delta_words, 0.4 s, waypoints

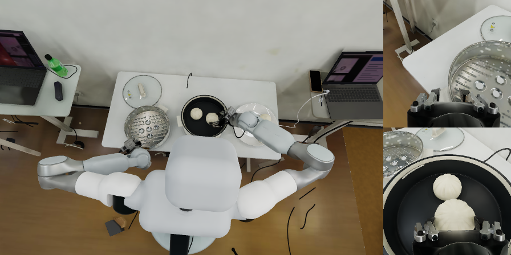R 146 1206 505, -53 76 38, 58 0 82, 68. L -357 1243 359, -41 77 49, 76 0 65, 40. Camera 1359, 1 94 35, 100 -1 0

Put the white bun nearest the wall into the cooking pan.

R left 10 down 24 near 4 tipnear 1 ccw 1 close 41 L right 1 away 1 tipaway 0 open 1
